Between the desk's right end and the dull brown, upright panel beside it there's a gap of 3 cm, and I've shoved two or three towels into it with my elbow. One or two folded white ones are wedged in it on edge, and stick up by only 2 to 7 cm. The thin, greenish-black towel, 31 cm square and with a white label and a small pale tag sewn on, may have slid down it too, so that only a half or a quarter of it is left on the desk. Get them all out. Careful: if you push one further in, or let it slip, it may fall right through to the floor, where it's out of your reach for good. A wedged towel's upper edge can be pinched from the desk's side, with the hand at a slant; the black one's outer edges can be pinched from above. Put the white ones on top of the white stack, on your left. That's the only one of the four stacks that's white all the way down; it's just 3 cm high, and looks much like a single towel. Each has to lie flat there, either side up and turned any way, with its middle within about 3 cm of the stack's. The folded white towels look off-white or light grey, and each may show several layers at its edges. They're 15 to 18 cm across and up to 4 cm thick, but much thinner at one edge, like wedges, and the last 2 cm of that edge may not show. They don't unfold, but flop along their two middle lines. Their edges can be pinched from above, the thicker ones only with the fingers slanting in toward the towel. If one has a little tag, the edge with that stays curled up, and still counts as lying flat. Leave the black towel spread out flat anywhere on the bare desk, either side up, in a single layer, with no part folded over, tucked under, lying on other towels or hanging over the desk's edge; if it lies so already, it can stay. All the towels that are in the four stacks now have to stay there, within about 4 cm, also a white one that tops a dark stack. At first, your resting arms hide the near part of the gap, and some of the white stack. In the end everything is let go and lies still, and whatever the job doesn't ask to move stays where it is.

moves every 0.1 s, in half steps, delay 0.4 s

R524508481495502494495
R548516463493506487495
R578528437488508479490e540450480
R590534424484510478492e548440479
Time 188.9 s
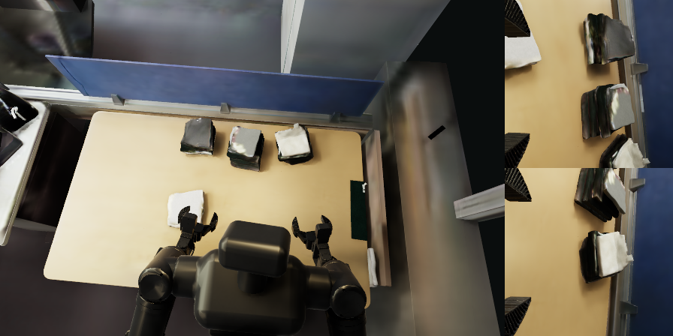C570 R558805308492556582600502508106e568734175 L447808315518560578597503476105e420736188

R598538417481510474488
R598534417483510474491
R598536417483510476488
R600536417483512476491e521460492
R600534417483512474488e526464495
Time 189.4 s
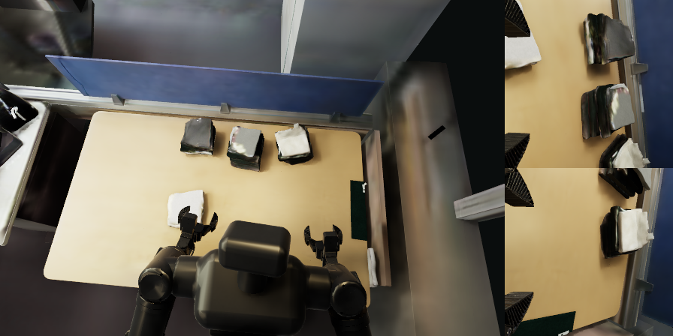C570 R574810295506564577599488501096e574726172 L447808315518560578597503476105e420736188

R598534417481510476491
R598534417483510476488
R600534419483510474491
R600536417483512476488e512496503
R600534419483512476491e517500506
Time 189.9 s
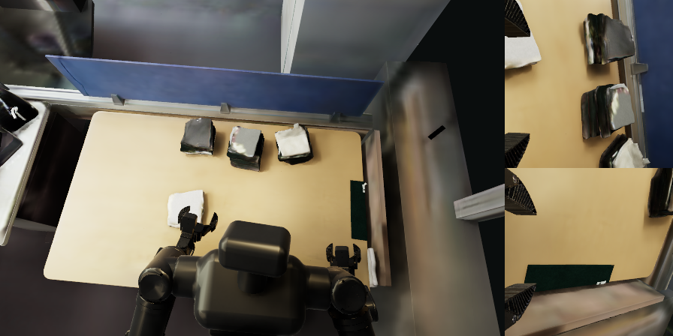C570 R599818275529570566594466495080e577716169 L447808315518560578597503476105e420736188

R578526435486508479491
R557520454490506485495
R530510479495502492500
R511502493
hold
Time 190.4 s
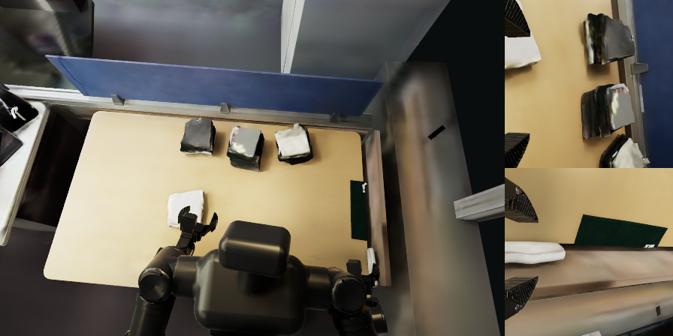C570 R624827255550570552584446493064e578715169 L447808315518560578597503476105e420736188

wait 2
R504512516497504492493
R505526530492508485493
R500542554490512479484
R499552566487514473487
R496556575487514471481
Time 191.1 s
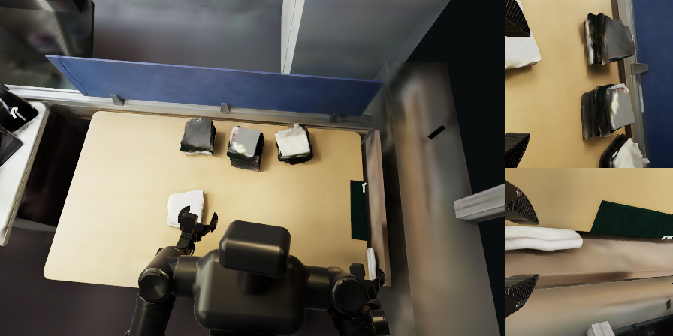C570 R630829251555568548580440494060e578718171 L447808315518560578597503476105e420736188

R496558575487514471486
R495548563492510479486e489592588
R493538551495508487492e498562573
R499520526495504492495
R497508512
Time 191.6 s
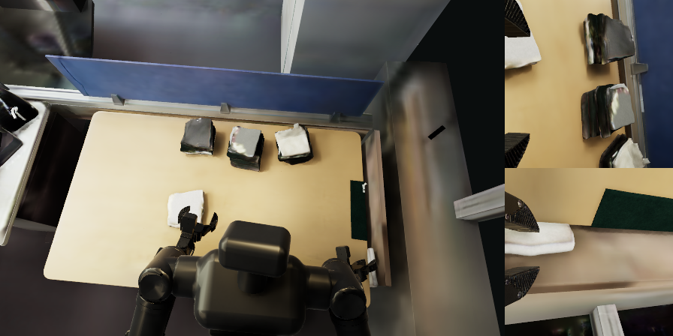C570 R632839262576557532562422494039e576741183 L447808315518560578597503476105e420736188

hold
hold
hold
hold
hold
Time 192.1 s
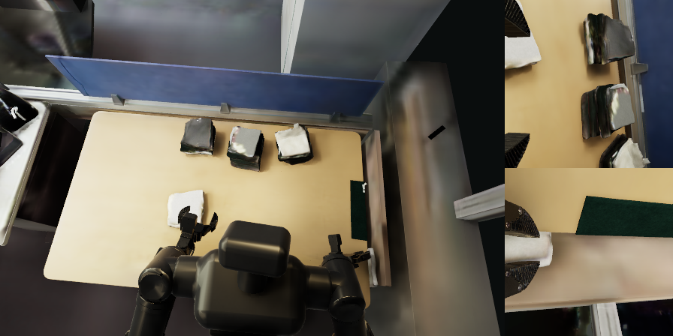C570 R632845270582551526554416495029e574753196 L447808315518560578597503476105e420736188

hold
R499500494
R501498490
R503498488
R507496487
R507496487e519486492
R507496489e521486492
R510496495
R510500495
R510500495
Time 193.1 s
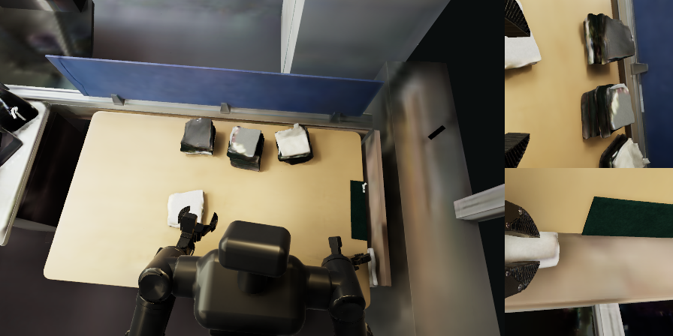C570 R632845267582552525554416495028e574752194 L447808315518560578597503476105e420736188

R514502497
R516502498
R516502498
R510500501
R504500502
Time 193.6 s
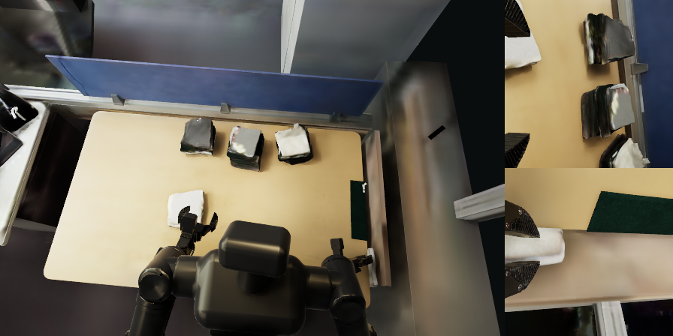C570 R634845265582551526554416495028e577750193 L447808315518560578597503476105e420736188

hold
R500500500
hold
hold
hold
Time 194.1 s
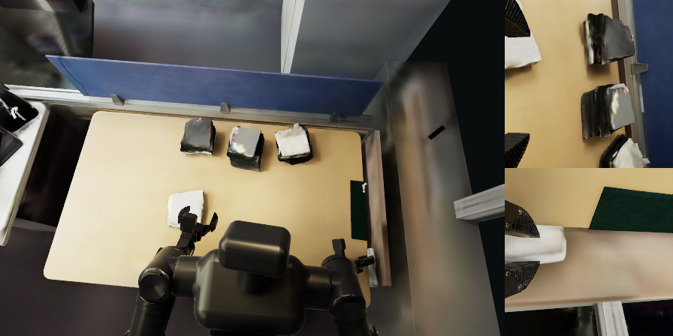C570 R636846265582551526554416495028e578750194 L447808315518560578597503476105e420736188

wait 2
R500496502
R502490502
R508492501
R514498499
R512500499
R512500499
R516500498
R518498498
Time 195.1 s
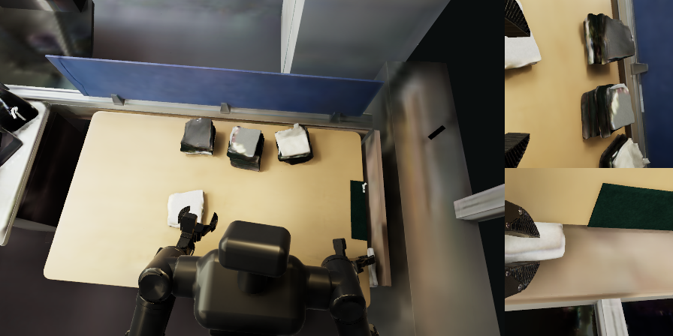C570 R637845265582551526554416495028e578750193 L447808315518560578597503476105e420736188

R500500500500500500500
R500500500
hold
hold
R500502500500500500489
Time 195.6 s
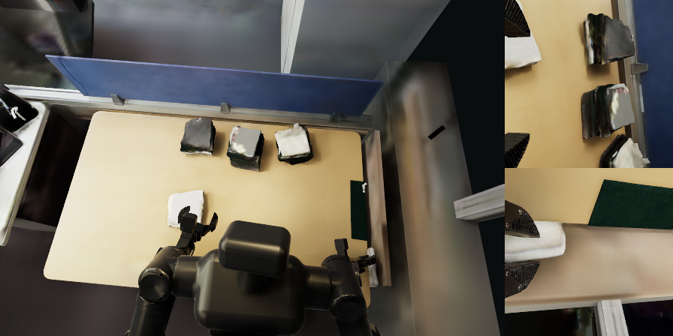C570 R638845265581552526555417495028e579750194 L447808315518560578597503476105e420736188

R500506500500500500489
R500508500500500500483
R500508500500500498487
R502504500500500498481
R504502498500500500483
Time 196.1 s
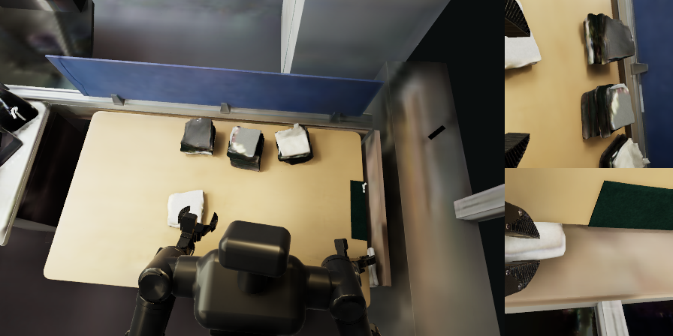C570 R638846265581552526555417495024e579750194 L447808315518560578597503476105e420736188

R508498497500500498490
R508498497498500498490
R508496497498500498490
R508496497
R508496497
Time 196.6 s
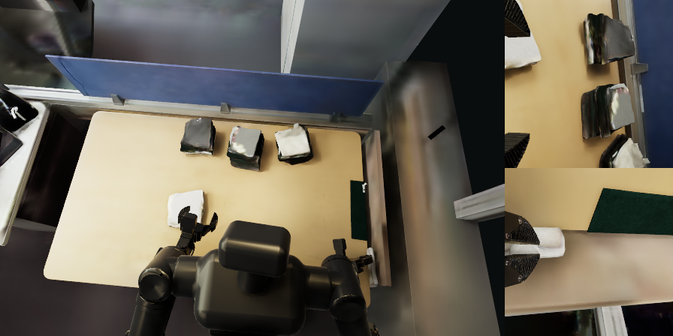C570 R637848265581552526556417494011e579750194 L447808315518560578597503476105e420736188

R506496497
R506496497
R508496497
R506498497
R506498499
R506498499
R504494498
R502492498
R500476500
R500460500
R500446504
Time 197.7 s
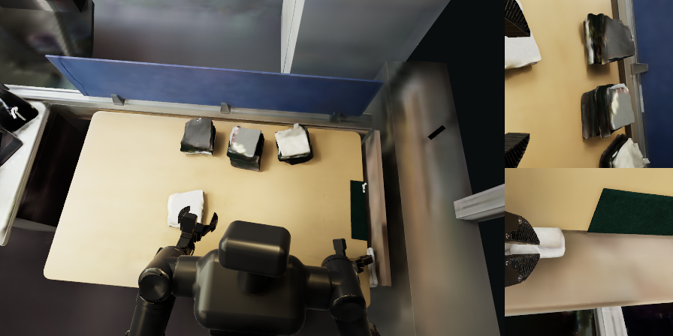C570 R637848265581553526556417495011e579750194 L447808315518560578597503476105e420736188

R502438504
R502412504505498513491
R502390504509494527491
R500376504513490527491
R494380499513488525491
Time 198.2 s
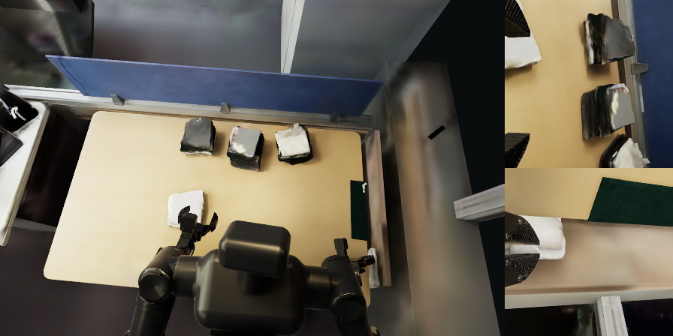C570 R637840265581553525555417496010e580746190 L447808315518560578597503476105e420736188

R473394507516482522491
R460402516522476518491
R438438527520476520491
R429464536516480520491
R408482560512484517491
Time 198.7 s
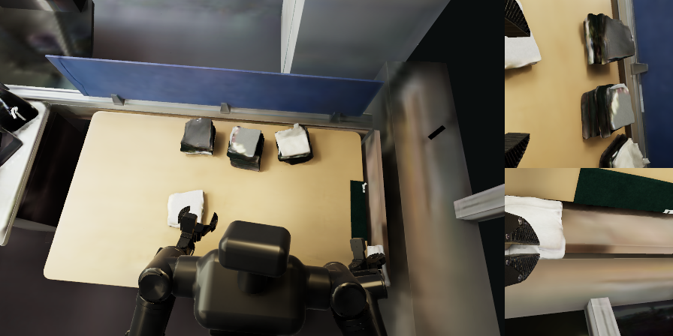C570 R635814266565566537573432494010e586725177 L447808315518560578597503476105e420736188

R393490574507488513491
R379496593507488511491
R378496602507488511491
R375496608507488513491
R377492612509488513491
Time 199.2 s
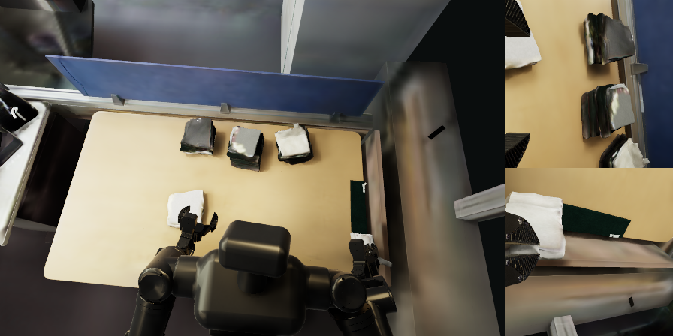C570 R618802276547568556583444498010e586711172 L447808315518560578597503476105e420736188

R377490614509488511491
R377490610507488511491
R375490606509488513491
R376490600509488513491
R374494582507488511491
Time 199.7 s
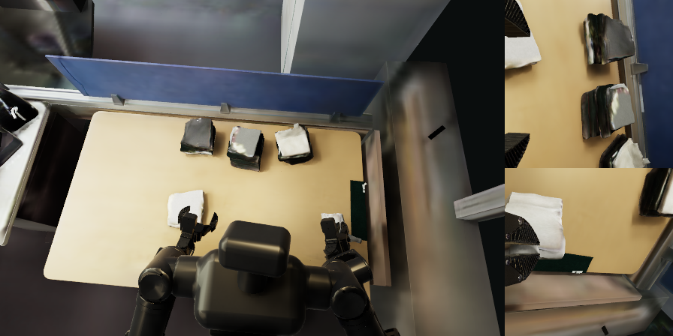C570 R590802299537570561587450504010e589736187 L447808315518560578597503476105e420736188

R373492574507488511491
R371494554505488512491
R374494542505488512491
R379498517503488512491e464520540
R386500502501490512491e469514529
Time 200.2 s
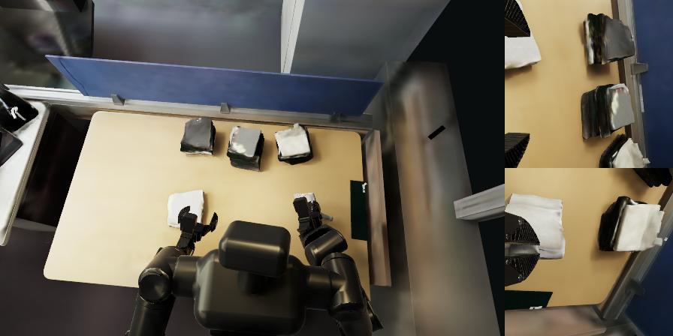C570 R561802321525570567590457510009e580759211 L447808315518560578597503476105e420736188

R409502498501492508491
R428504500500496504491
R450508499
R460510500
R517532504499502506491
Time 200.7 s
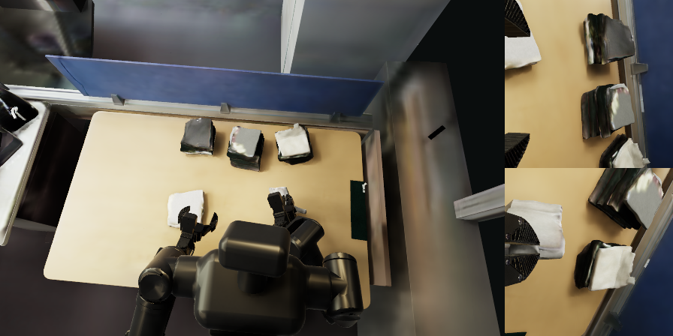C570 R534802326514570570592464517009e569766222 L447808315518560578597503476105e420736188

R563550507495504513491e580482491
R613562508484510522491e589474484
R634558514479514530491
R643562519476520539491
R638574515472520543491
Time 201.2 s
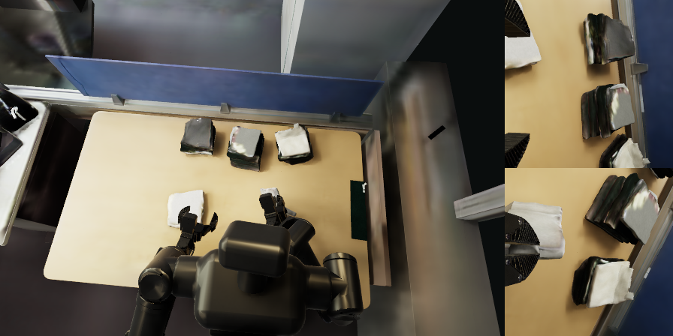C570 R528808326511571569593469518009e568766223 L447808315518560578597503476105e420736188

R623592505470516543491
R600606495469512546491
R575588506478512539491
R560572512483510532491
R529556507488504523491
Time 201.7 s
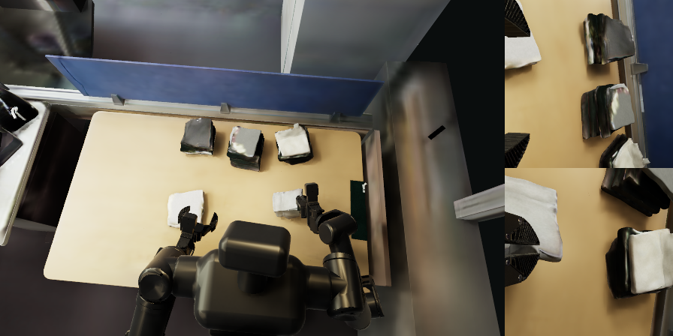C570 R558825330490584553599506510010e586760222 L447808315518560578597503476105e420736188

R521542506493502513491
R503518506499500508491
R498506504
R496504500
R496502498
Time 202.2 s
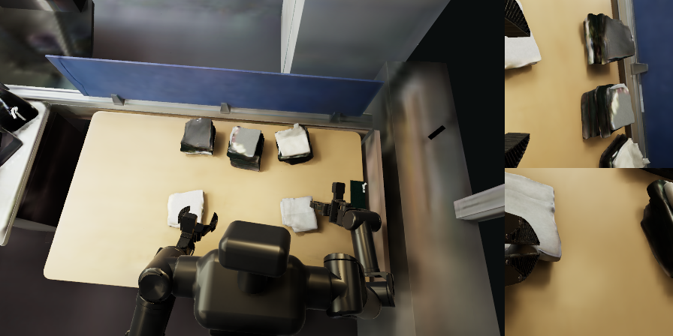C570 R573844329468586539594535500009e595757231 L447808315518560578597503476105e420736188

R496502498
R496502498
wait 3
R498502498498500500514
R498502498498500500505
R504496500500500500521 L530512501494500497500e472510519
R511488505502500500517 L558522500489498491500e473526531
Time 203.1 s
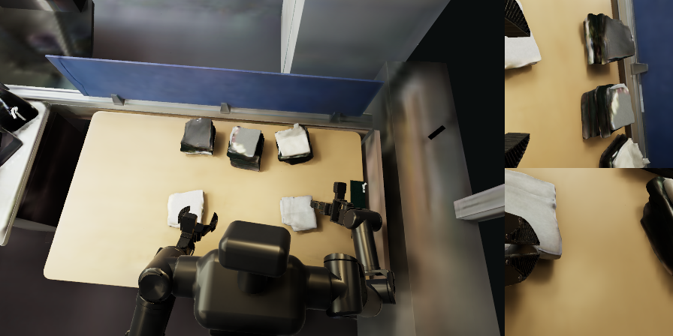C570 R573846330466585539593537500010e596757233 L447808315518560578597503476105e420737188

R536460500502500500517 L599530503484500486490
R558434498500500500509 L617540504480498484490
R594434498501504490505 L630540508480498482486e540570556
R610448494502506484500 L628540508480498482490e539566562
R619482487499510476500 L625540507480500482489
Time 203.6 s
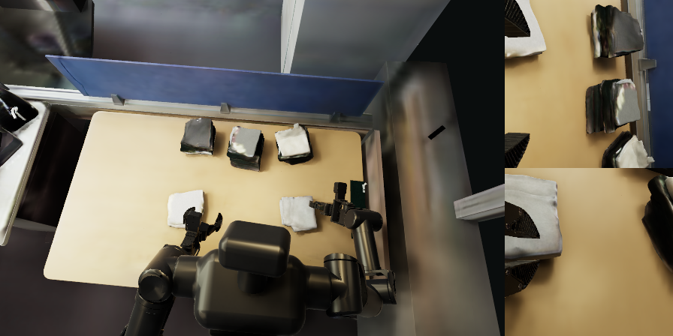C570 R575845329465586539593537500029e597756233 L454812314519564575597498477105e418740192

R625504485499512468500 L627542506478498482493
R623518485500514466500 L623542507478498482490
R623524485500514464500 L625540507478498482492e557540564
R595542484493508477500 L621542505478496484489e528540577
R567556489489502487500 L621544505478498484492
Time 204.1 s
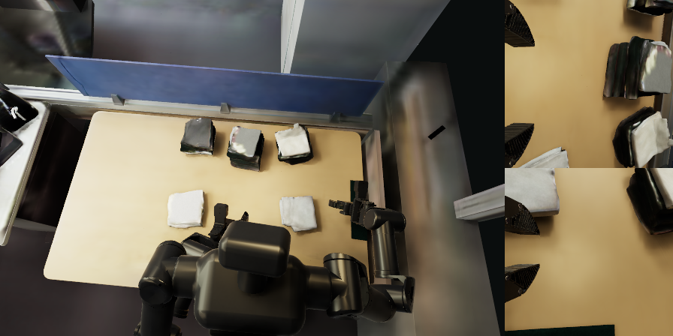C570 R599835327480589540597524495036e605749230 L484823315527574561596479482088e430755205

R544552497489502493500 L599536505483500488492
R526540501491500495500 L573526506489500491495e506520560
R513520505 L537514504496500496500
R502504504 L510506501
R503496506
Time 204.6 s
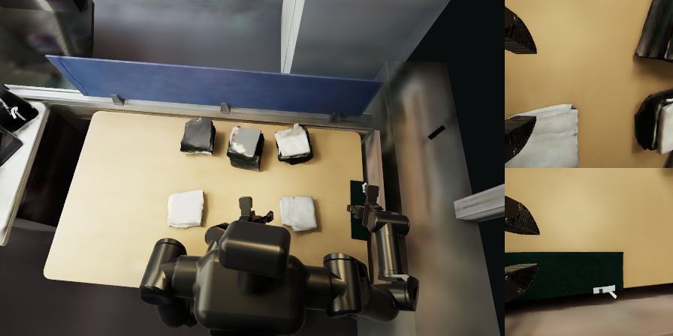C570 R624845323503593536599501488036e607748231 L515834315537580546592462491074e443765220

R502496504
R502496504
R502496504
R500498504
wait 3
L514516515492500505492
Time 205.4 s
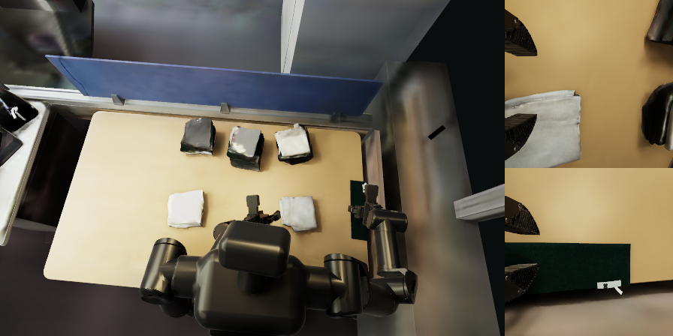C570 R627849324505594534599499488036e607748235 L522837316539581544591460492070e444767228

L527530531483498508492
L546540555477498512480e516516647
L552550569474496517484
L541542564480500516482
L532530551485500514489e521472639
L517516526493500507494
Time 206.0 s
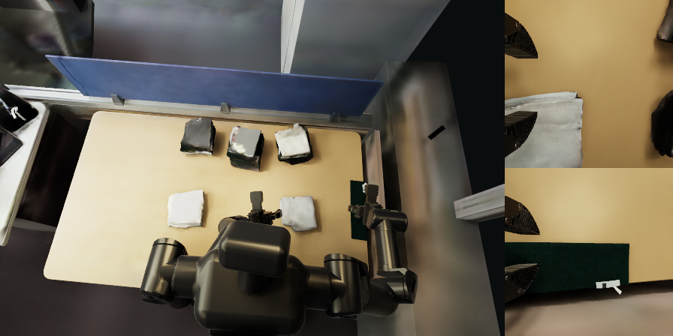C570 R627848324505594534599499488036e607748235 L525842318536586536593463498062e446768238

L500504516
hold
hold
hold
L502506498
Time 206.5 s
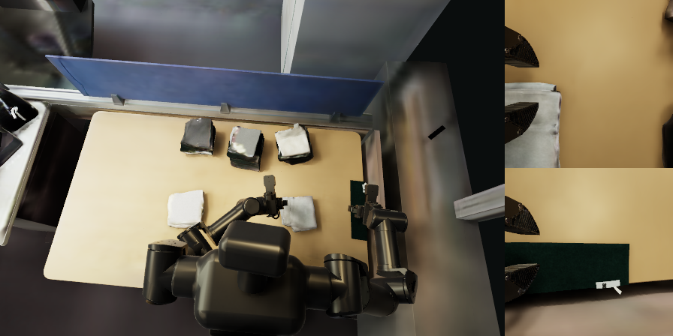C570 R627848324505594534599499488036e607748235 L533849329526594523596472504043e450766270

L502512498
L502512500
L504510502e492492523
L504510502e491492527
L496510502
L500510500
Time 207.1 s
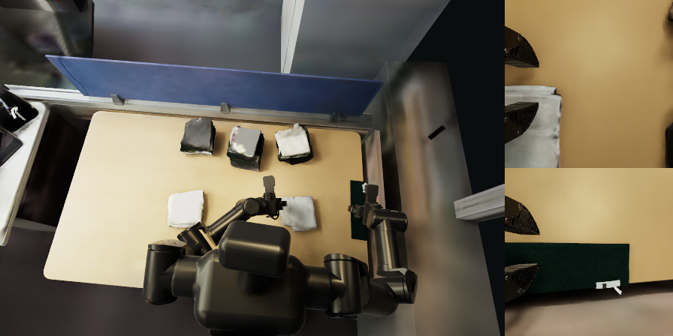C570 R627848324505594534599499488036e607748235 L533851329526594523596472504042e450766270

L502512500
L502512502e498492518
L500500500
L500500500500500500500
hold
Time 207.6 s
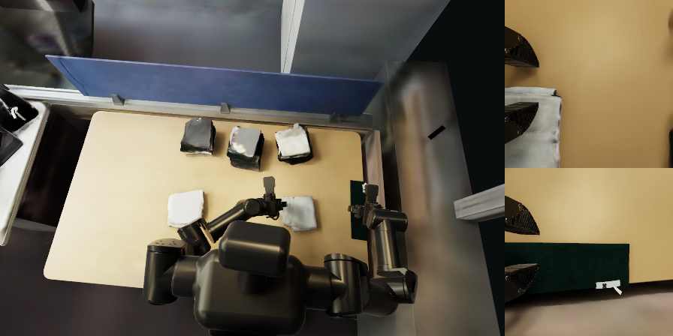C570 R627848324505594534599499488036e607748235 L533854329527594523596472504042e449764273

hold
L502504498500500500483
L502506498500500500483
L498508498500500500471
L492514499498500502478
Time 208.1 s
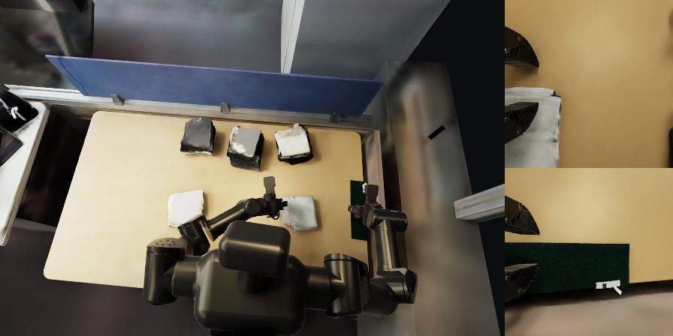C570 R627848324505594534599499488036e607748235 L534854329527593523596471504042e449764276

L486514498498500504477
L480516498499498506485
L477518496499498506491
L477518496499498506491e490498505
L477518496499500506491e490498505
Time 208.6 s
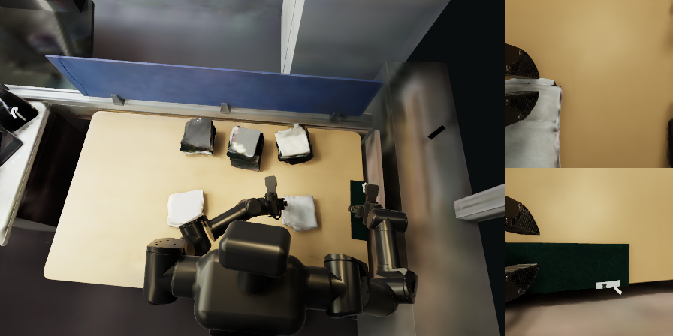C570 R627848324505594534599499488036e607748235 L537853330530592523595468504012e450763276

L477518496501500506491
L477518496501500506491
L477518496499500506491
L477516496499500506491
L477516496499500506491
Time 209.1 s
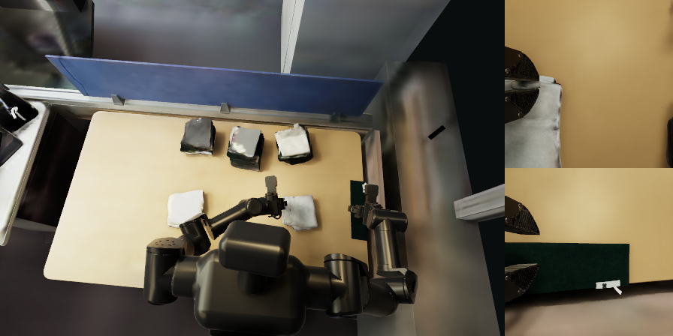C570 R627848324505594534599499488036e607748235 L538853330530592523595468504010e449763277

L477518494499498506491
L477518496499498506491
L477518496499498506491
L479488496503498508491
L481460496509496511491
L502418498515496508491
L522388498519498506491
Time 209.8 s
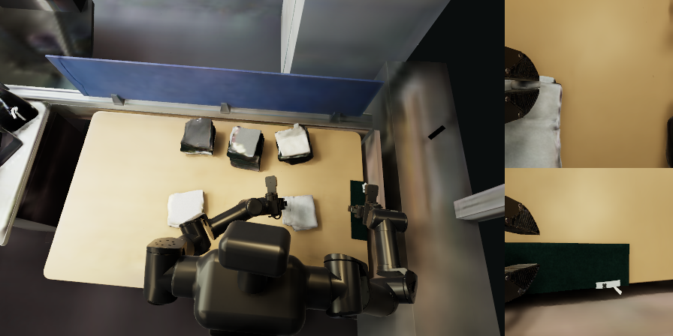C570 R627848324505594534599499488036e607748235 L538853330530592523595468504010e449763277

L510378501521498506491
L494382501519496506491e474498505
L464392502517496506491e455498509
L442396504519498506491
L426400508519498508491
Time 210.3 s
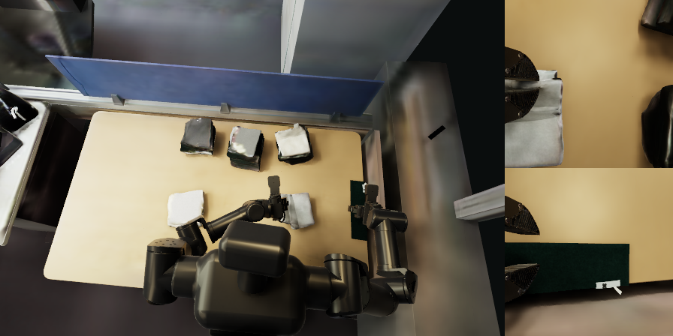C570 R627848324505594534599499488036e607748235 L535836330520592534597477505010e445765274

L426404504517498506491
L418412507517496506491
L408420508517496508491
L383448500507490507491e547530336
L362464505501490506491e517508392
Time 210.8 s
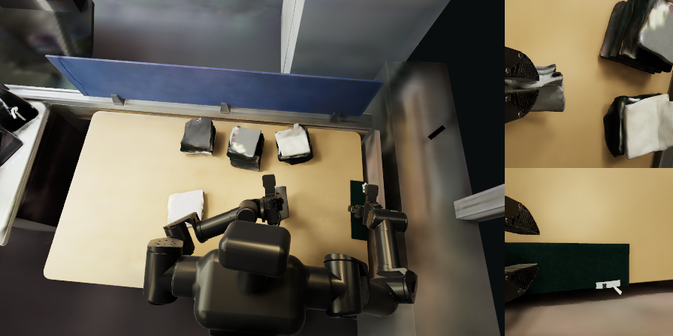C570 R627848324505594534599499488036e607748235 L522810331511587549599484505010e435765272

L364482510501492506491
L376492511500494504491
L376500511501496506491e399486495
L377498513503498506491e393478495
L375498513503498508491
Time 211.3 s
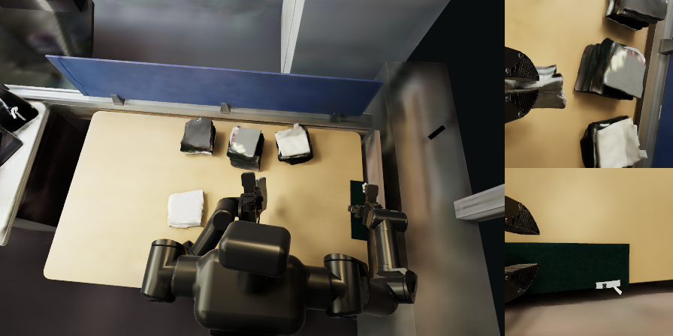C570 R627848324505594534599499488036e607748235 L497795332505582557599490504010e437769247

L376500511503498508491
L376500511503498506491
L374500509501498508491
L378508505499498506491
L384516502498498504491
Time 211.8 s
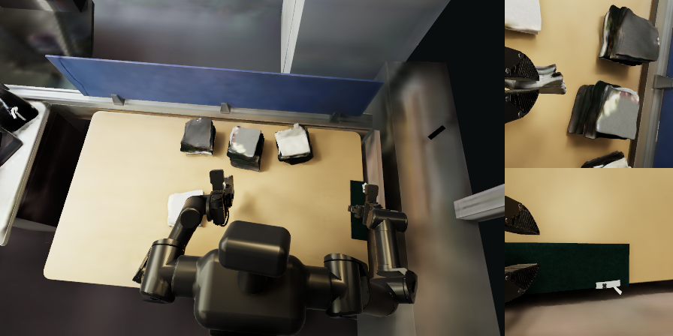C570 R627848324505594534599499488036e607748235 L467795335501582557600494506010e416765243

L387532494496496504491
L390542490494498503491
L394558485490498497491
L390566488487498495491
L392574487485498494491
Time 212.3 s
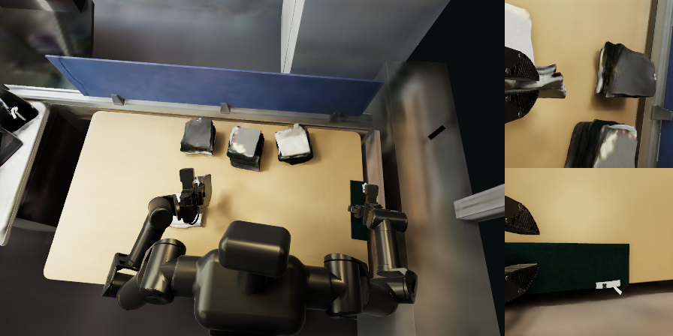C570 R627848324505594534599499488036e607748235 L439798337499582557600497506010e397754236

L394578489485498494491
L414582489485500494491
L431584491485500494491
L449586493485500494491
L455586497487500493491
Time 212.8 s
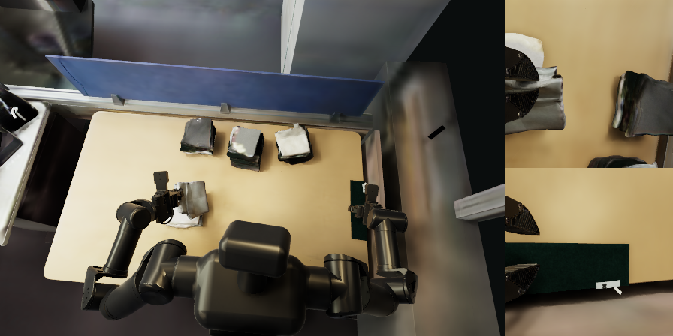C570 R627848324505594534599499488036e607748235 L414814334504587549599492506010e388745231

L468570497489500495491
L474554499492500497491
L488526503
L494506501
hold
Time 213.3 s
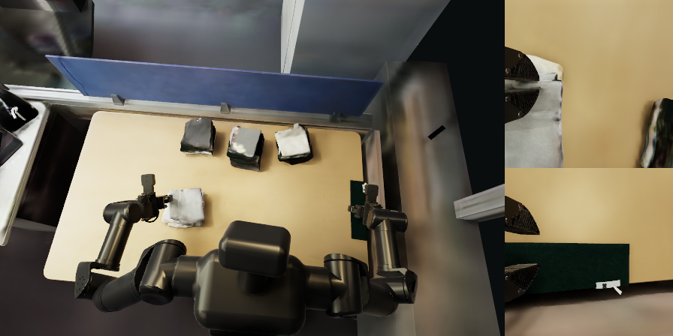C570 R627848324505594534599499488036e607748235 L399835333510592538599486507010e384742237

hold
R498504500
R496510498
R496510500
R494512501500500502500
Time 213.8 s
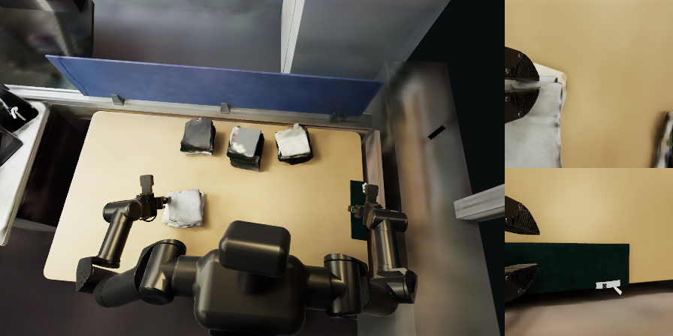C570 R626849324505594534599499488036e606748235 L397840332512593536599485507010e384743240

R494512503
R496510500
R496510500
R498512502
R498512502
R498512502
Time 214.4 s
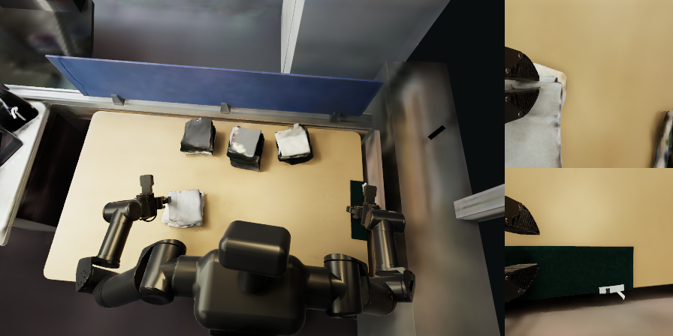C570 R625851324504594534599500488036e605749235 L397840332512593536599485507010e384742240

R500512502
R500510500
R500508500
R500510502
R500514500
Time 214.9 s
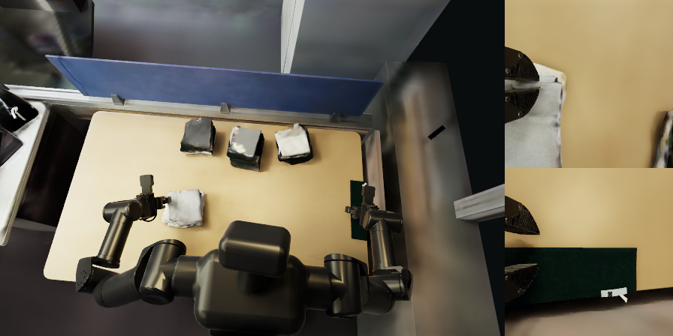C570 R625854324504594534599500488036e605750236 L397840332512593536599485507010e384742240

R500500500
R500500500
hold
hold
R500504498502500500464
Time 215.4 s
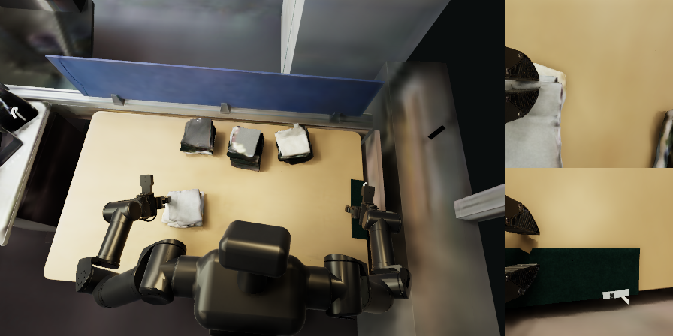C570 R625856325504594534599500488036e604751237 L397840332512593536599485507010e384742240

R500508498502500500464
R495508494500500500474
R491508493498500502492
R493506495498500502492
R493506495498500502492
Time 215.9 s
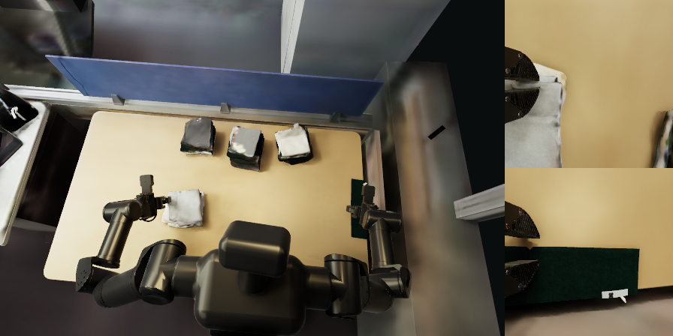C570 R626856326505594535599499488018e604751238 L397840332511593536599485507010e384742240

R493506495
R493506495
R493506495
R493506495
R493506493
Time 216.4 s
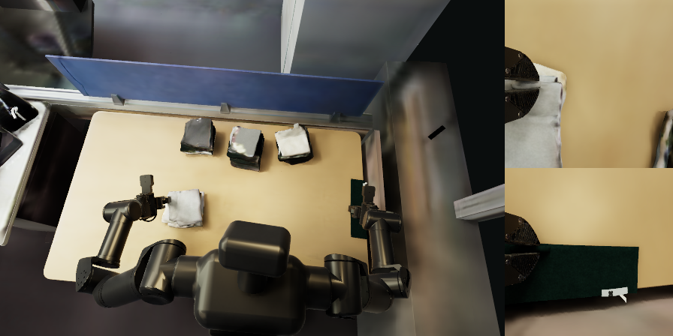C570 R626856326505593535599500488009e604751238 L397840332511593536599485507010e384742240

R493506493
R493506495
R493506495
R493506493
R493506493
R493494495 L500504500500500500514
R493484495 L500508500500500500507
R492466497500498498492 L492500501500500500522
R490452499 L484490502500500498518
R480440502503496494492 L461450492500500500516
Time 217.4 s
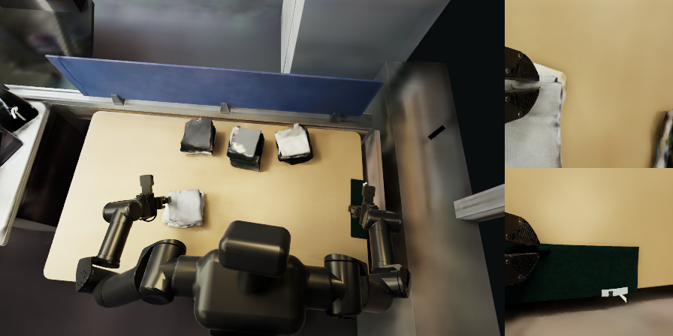C570 R626856326505594535599500488009e604750237 L397840333511593536599485507010e384742240

R468438503505494491492 L446418482498500500507
R448442504509494491492 L452414461516504502500
R442446502509496491492 L470426441535508504500
R426454500510496495492 L487448399541508506500
R424456504510496495492 L492450392547510505500
